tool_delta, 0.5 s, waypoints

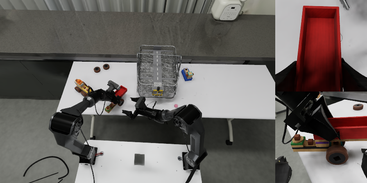R -66 843 416, -88 21 43, 46 16 87, 99. L -150 851 485, 31 84 44, 82 0 -57, 52. Camera 938, -1 85 53, 100 1 0

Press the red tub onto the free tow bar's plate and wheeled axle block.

R500500500500500500501 L496501503500500500486
